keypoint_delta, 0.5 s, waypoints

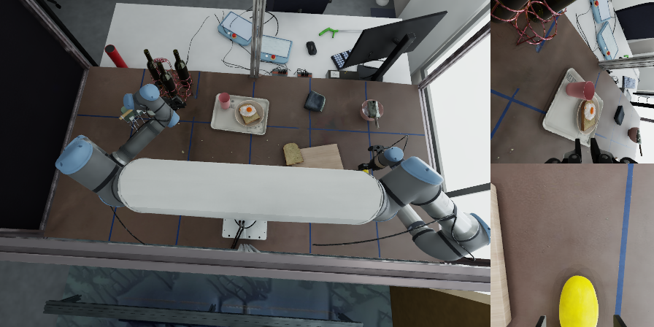R 766 1517 411, 0 100 0, 100 0 4, 80. L -341 1301 731, 67 67 33, 60 -74 30, 17. Camera 1584, 1 96 28, 100 -1 0

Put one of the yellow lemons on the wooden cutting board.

R499539501497500500505500501 L500500500503497501497503499
